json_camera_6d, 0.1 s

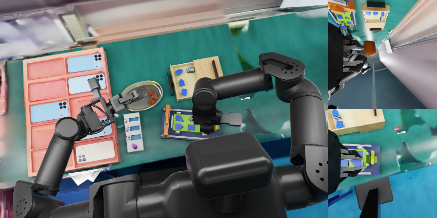R 188 78 1105, 17 27 95, -7 96 -26, 25. L -73 -61 916, 89 -45 5, 0 -9 -100, 36. Camera 1175, 0 -26 -97
{"right": {"position": [0.188, 0.078, 1.105], "rotation": [0.983, 0.022, -0.184, -0.070, 0.963, -0.261], "gripper": 0.025}, "left": {"position": [-0.073, -0.061, 0.916], "rotation": [-0.456, -0.886, 0.082, 0.003, -0.094, -0.996], "gripper": 0.036}}

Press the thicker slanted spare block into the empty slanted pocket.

{"right": {"position": [0.187, 0.077, 1.107], "rotation": [0.983, 0.022, -0.184, -0.070, 0.963, -0.260], "gripper": 0.012}, "left": {"position": [-0.073, -0.061, 0.916], "rotation": [-0.457, -0.886, 0.083, 0.001, -0.094, -0.996], "gripper": 0.037}}
